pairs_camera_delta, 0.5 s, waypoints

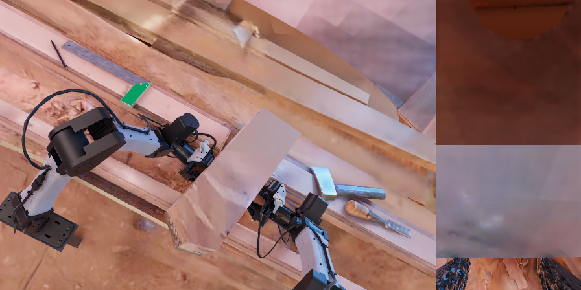R 93 145 877, -79 -50 37, 62 -58 53, 55. L -20 102 904, 71 69 16, -54 67 -51, 57. Camera 932, 25 -39 -89

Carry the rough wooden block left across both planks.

R: position x=-18 y=-26 z=-54 rotation rx=+7.0 ry=-5.6 rz=-2.9 grip=+1 | L: position x=+15 y=-15 z=-60 rotation rx=+5.0 ry=+10.3 rz=+0.7 grip=+1
